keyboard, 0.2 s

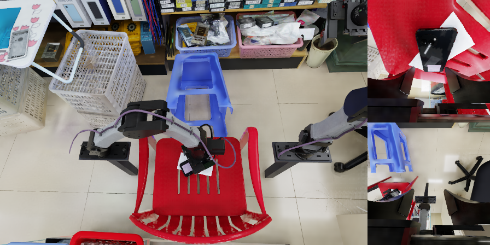R 453 523 515, 0 88 48, 100 1 -2, 87. L -35 958 243, -3 100 0, 42 1 -91, 87. Camera 1281, -6 90 42, 100 7 0

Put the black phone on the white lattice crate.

-
